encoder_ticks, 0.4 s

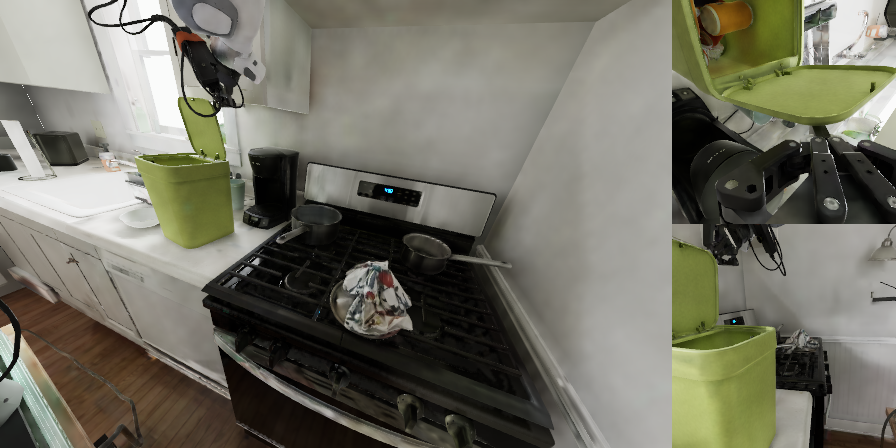R joints 3 3 -12 -88 46 95 -3, 616 91 451, 17 70 -69, 7 69 72, 1. Camera 139 -589 438, 82 37 -44, 46 -88 10
2082,2077,1908,1043,2568,3125,2011,1

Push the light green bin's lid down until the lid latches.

2088,1909,1938,822,2532,3197,1998,0
